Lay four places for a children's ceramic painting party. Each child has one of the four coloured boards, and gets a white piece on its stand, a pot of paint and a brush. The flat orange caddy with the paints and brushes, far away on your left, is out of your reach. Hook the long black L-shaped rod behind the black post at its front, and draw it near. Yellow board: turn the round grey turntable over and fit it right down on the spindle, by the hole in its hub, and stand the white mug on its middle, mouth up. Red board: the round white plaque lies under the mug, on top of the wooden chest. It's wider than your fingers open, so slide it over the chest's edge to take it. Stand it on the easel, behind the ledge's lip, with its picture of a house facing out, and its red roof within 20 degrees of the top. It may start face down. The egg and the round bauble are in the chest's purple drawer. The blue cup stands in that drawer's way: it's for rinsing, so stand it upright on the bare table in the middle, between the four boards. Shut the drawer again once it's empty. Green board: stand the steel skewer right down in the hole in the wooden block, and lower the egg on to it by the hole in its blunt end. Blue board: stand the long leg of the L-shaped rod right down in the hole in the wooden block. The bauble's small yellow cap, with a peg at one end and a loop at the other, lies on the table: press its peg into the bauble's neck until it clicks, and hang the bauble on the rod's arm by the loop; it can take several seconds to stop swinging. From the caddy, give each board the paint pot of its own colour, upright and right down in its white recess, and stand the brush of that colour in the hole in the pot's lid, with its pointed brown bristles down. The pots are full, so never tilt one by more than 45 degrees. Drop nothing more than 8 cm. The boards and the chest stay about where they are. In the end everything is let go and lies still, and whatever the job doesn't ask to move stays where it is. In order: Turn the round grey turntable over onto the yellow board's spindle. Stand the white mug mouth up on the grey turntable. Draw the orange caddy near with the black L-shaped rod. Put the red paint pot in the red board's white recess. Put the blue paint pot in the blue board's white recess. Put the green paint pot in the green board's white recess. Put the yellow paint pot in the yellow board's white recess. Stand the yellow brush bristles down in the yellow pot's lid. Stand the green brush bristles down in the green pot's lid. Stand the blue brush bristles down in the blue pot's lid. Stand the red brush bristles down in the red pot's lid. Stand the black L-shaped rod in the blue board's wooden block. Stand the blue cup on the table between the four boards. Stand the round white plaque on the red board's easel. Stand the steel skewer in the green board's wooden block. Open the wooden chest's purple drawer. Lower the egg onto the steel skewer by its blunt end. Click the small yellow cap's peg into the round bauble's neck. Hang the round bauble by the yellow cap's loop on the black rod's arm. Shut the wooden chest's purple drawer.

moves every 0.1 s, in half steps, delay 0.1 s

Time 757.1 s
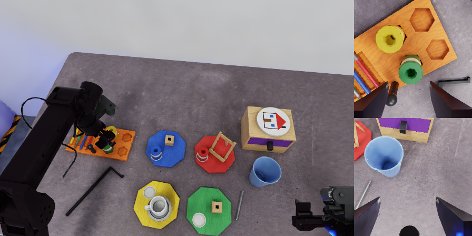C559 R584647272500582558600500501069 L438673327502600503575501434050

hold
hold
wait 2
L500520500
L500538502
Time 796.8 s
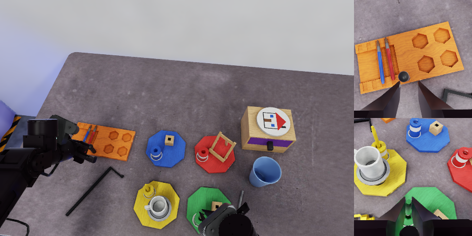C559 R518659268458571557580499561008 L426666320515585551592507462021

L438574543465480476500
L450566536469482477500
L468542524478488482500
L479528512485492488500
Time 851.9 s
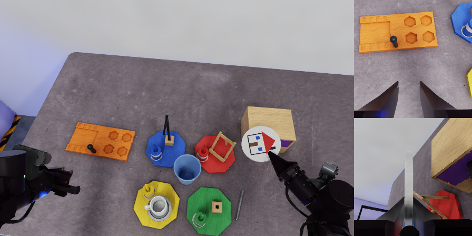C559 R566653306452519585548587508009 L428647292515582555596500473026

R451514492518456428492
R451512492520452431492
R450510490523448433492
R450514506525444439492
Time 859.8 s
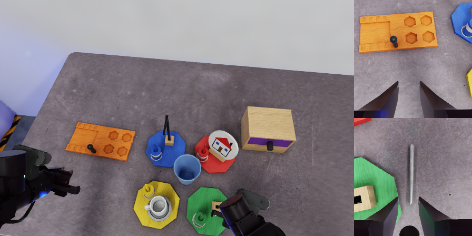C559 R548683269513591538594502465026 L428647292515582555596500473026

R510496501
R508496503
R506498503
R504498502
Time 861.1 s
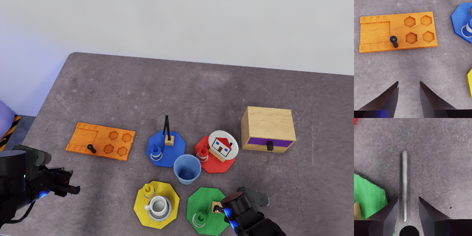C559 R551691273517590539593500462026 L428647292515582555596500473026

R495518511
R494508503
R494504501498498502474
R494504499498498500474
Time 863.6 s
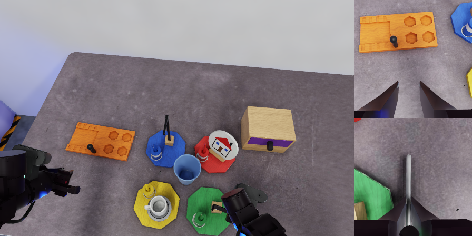C559 R549689274510593535593503464006 L428647292515582555596500473026

R488440503460526537495
R486448498452530542495
R481452496451534546495
R481454496453536548495
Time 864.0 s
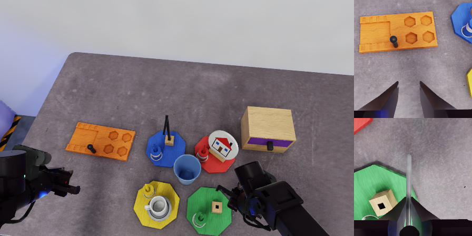C559 R544678275486599509584516448006 L428647292515582555596500473026

R481460496455538547495
R482464498455538547495
R480470500457540545495
R480474500457540545495
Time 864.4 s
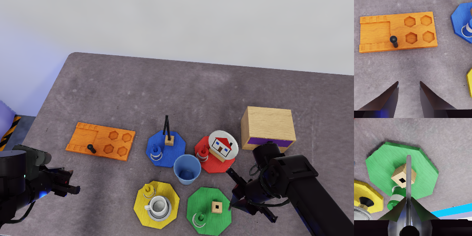C559 R539671275452587487561522424006 L428647292515582555596500473026

R480476502457540545495
R480478504457542545495
R480480504459540543495
R482482504458538541495
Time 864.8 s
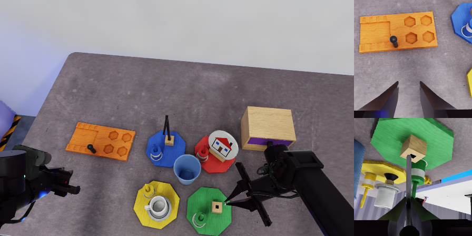C559 R535667275423562482533514406006 L428647292515582555596500473026

R489504505471528529495
R495522507482518516495
R501522506493508505495
R504510504
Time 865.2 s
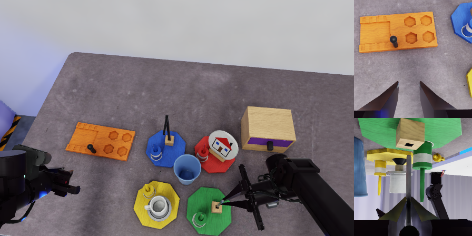C559 R532667275411543486516502401006 L428647292515582555596500473026

R504502502
R504502502
R506502501
R506502501
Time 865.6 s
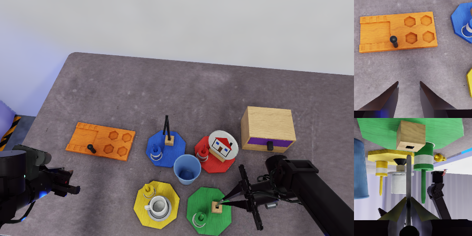C559 R532668275410541487515501401006 L428647292515582555596500473026

R504502502
R504502500
hold
hold
hold
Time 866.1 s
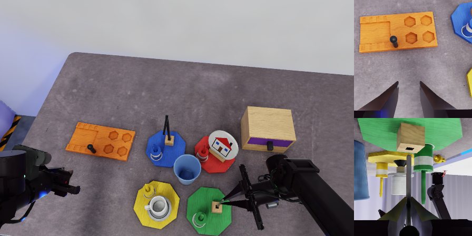C559 R532668276411543487515501401006 L428647292515582555596500473026

hold
R500502500
R498506500498500500495
R498510500
R498516500
R498520500
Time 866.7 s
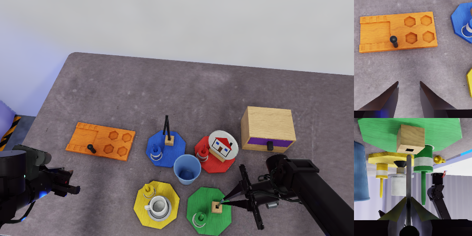C559 R532668276411543487514500401006 L428647292515582555596500473026

R498522498
R498520500
R498520500
R500522500
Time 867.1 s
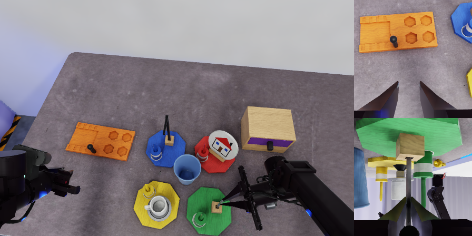C559 R532672276411543487514500401006 L428647292515582555596500473026

R500522500
R500522500
R500522500
R500516500
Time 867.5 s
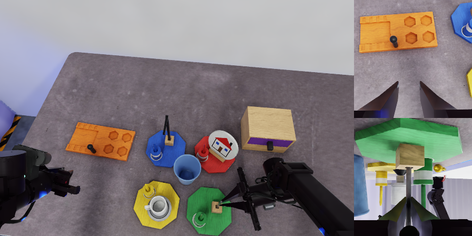C559 R532675276411543487514500401006 L428647292515582555596500473026

R500510500
R500506500
R500506500
hold
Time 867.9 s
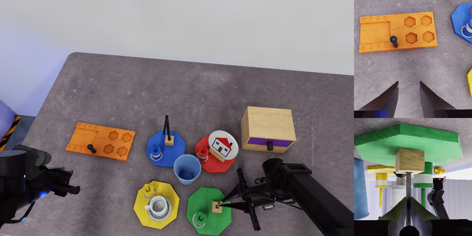C559 R532676276411543487514500401006 L428647292515582555596500473026

hold
hold
hold
R500500500500500500517
R500500500500500500517
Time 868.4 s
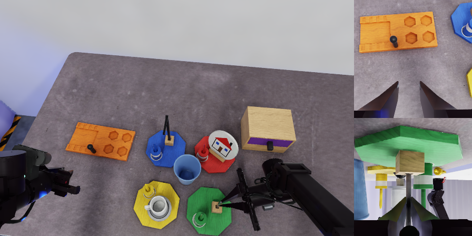C559 R532676276411543487514500401006 L428647292515582555596500473026

R500500500500500500512
hold
hold
hold
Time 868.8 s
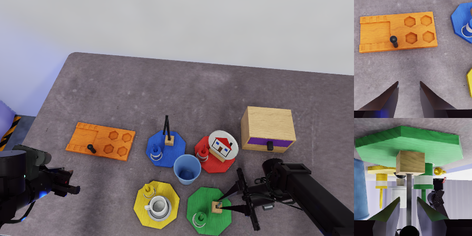C559 R532676276411543487514500401021 L428647292515582555596500473026

hold
R525488505502498500500
R550478510506498497500
R561480519528486485500
R553488526549474474500
R546494533565466466500
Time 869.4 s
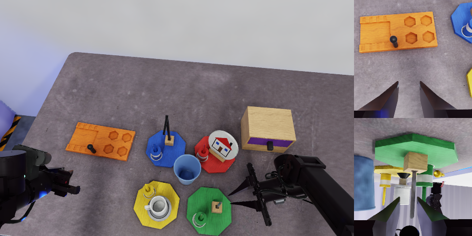C559 R541674279414549488519510402021 L428647292515582555596500473026

R546494537570466462500
R549496545574466457500
R550496549573466455500
R552496552571466454500
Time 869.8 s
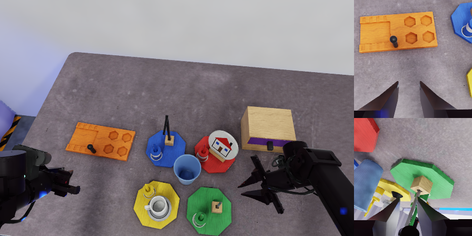C559 R548673285428569496541537417021 L428647292515582555596500473026

R552494554571466452500
R553496556571470448500
R553494558570472446500
R556490564570474442500
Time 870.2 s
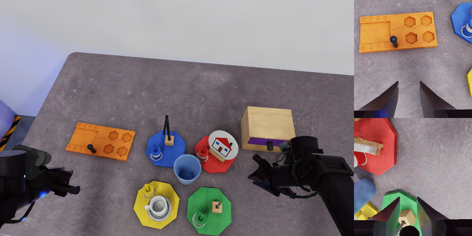C559 R559673293454587520572549451021 L428647292515582555596500473026

R556486568570476440500
R558482570569482436500
R559478572569486434500
R556474570561490439513
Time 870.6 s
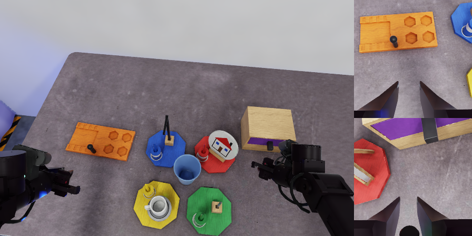C559 R569674303482585549593531479021 L428647292515582555596500473026

R550470567556494443513
R536470550542498461507
R522472536529500475500
R515474526522500483500
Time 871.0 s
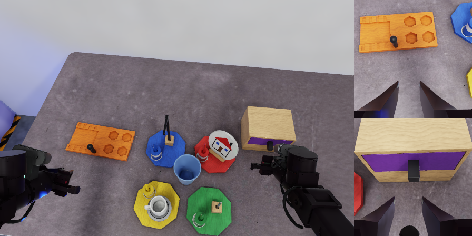C559 R577673311504572570599507487034 L428647292515582555596500473026

R511478523519500486500
R506480517513500492500
R502482514510500497500
R499486510508500499500
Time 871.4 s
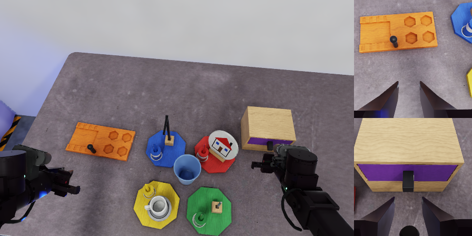C559 R579671313509567574599500488034 L428647292515582555596500473026

R501486510508500499500
R499486510508500499500
R499490506
R500494504
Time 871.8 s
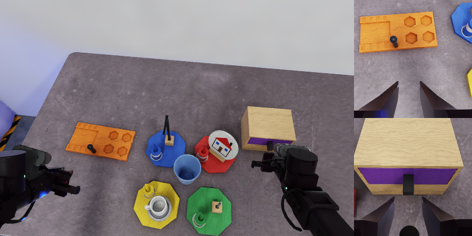C559 R579670314509565576599500488034 L428647292515582555596500473026

R500496502
hold
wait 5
R502514518
R506528534
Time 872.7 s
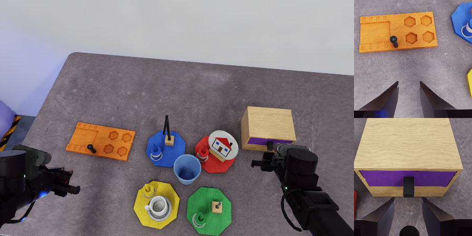C559 R579670315509564576599500488034 L428647292515582555596500473026

R507534540
R507526540500500498500
R503512526502500498474
R501504510502500500474
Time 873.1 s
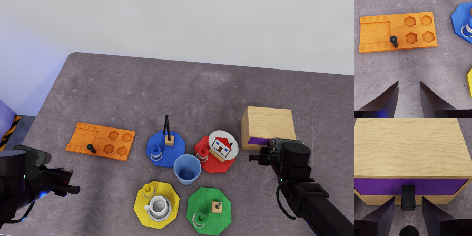C559 R580676321509564576599500488028 L428647292515582555596500473026

R500500504500500500486
R500502504500500500492
R500502502500500500492
R500502504500500500492
R499502494
R498500486
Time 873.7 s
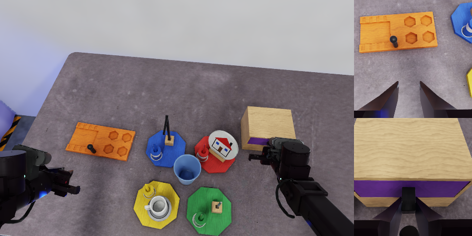C559 R580676321509564576599500488016 L428647292515582555596500473026

R497502472
R496502462
R495502456
R495504454
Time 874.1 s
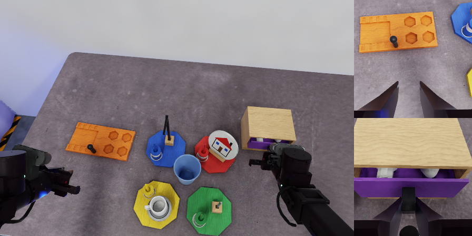C559 R579676316509564577599500488016 L428647292515582555596500473026

R495504454
R495502454
R495504456
R495504460
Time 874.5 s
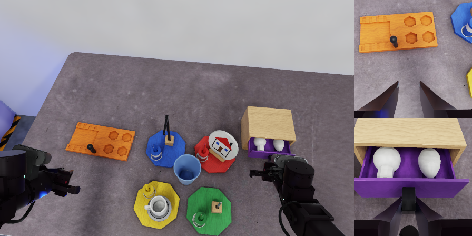C559 R578676308509563577599500488016 L428647292515582555596500473026

R496504468
R497504474
R498504478
R498504478
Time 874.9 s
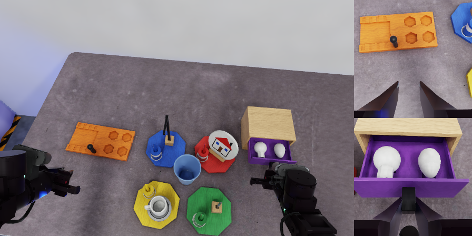C559 R578676303509563577599500488016 L428647292515582555596500473026

R498504484
R498504486
R498504482
R498504480
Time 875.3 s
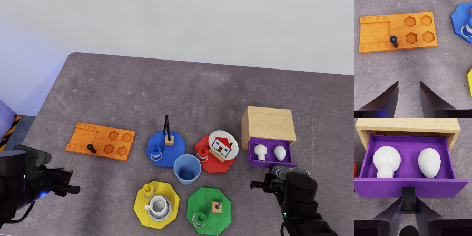C559 R578676301509563577599500488016 L428647292515582555596500473026

R498504486
R499504492
R499504494
R499504494
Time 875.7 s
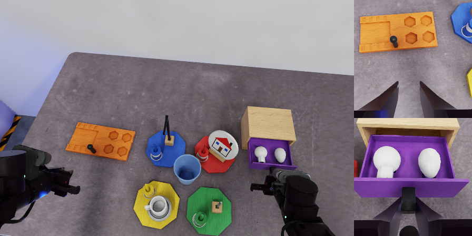C559 R577676299509563577599500488016 L428647292515582555596500473026

R500504496
R500504496
R500504496
R500504496
R500504498
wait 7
R500502498498500500519
R500502498498500500519
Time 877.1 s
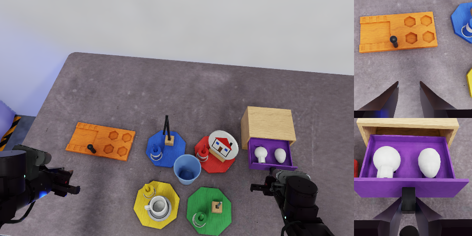C559 R577676299510563577599500488016 L428647292515582555596500473026

R500498502502500502513
R501488510506500501500
R501488510506500501500
R499490506
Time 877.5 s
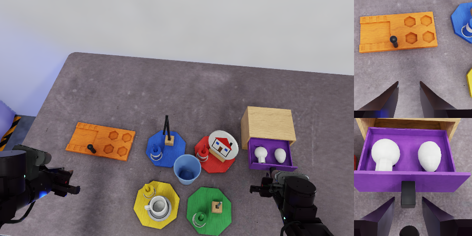C559 R577677298510565575599499488034 L428647292515582555596500473026

R499492506
R499476490
R499458474498500500500
R507436487484500502500
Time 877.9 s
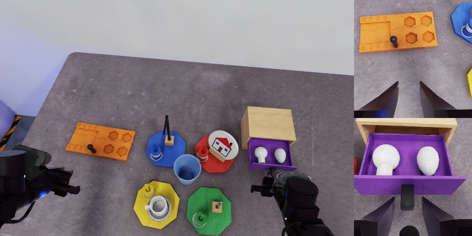C559 R577674297510564576599499488034 L428647292515582555596500473026

R515426508468500502500
R523436530452498503500
R530460537436498505500
R530520533434496507509
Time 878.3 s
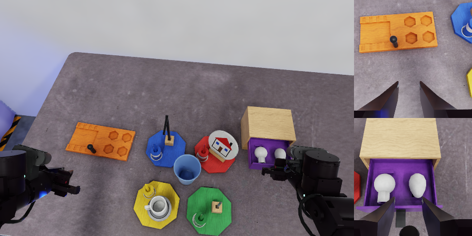C559 R582657304510576564599499487034 L428647292515582555596500473026

R527564525439496509509
R515572512453496507505
R509550505470498505500
R500520500486498504500
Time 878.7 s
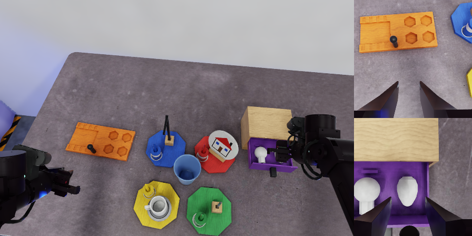C559 R587665311506593537599499487042 L428647292515582555596500473026

R500510496492498503500
R497506494
R497506494
R497508494
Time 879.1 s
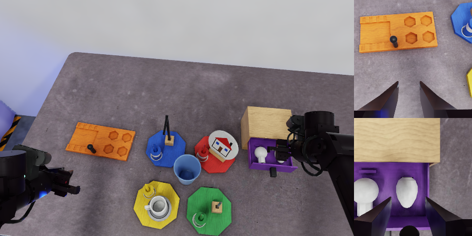C559 R587666311505594534599499488042 L428647292515582555596500473026

R497506494
R498506496
hold
hold
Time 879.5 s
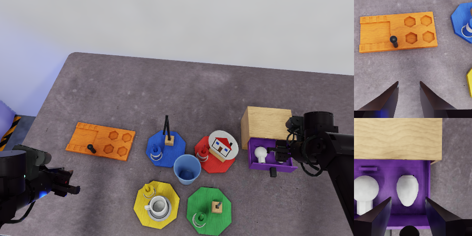C559 R587667311504594533599500488042 L428647292515582555596500473026

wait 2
R501516506
R501530510
R502540516
R502542518
